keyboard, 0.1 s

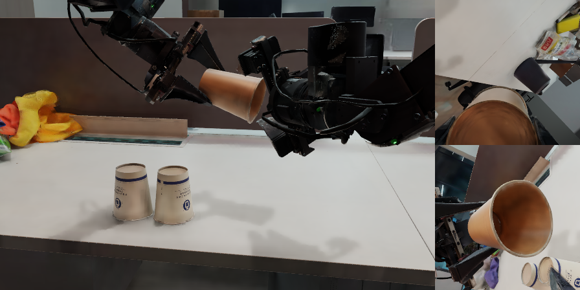R 52 107 640, -44 7 90, 39 91 12, 83. L -7 108 732, 81 59 7, 42 -65 63, 55. Camera 339, 0 27 96, 100 0 0

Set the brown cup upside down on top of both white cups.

R> a2 i1 q3 l7 x1 L> a10 w2 i5 e3 j5 x2
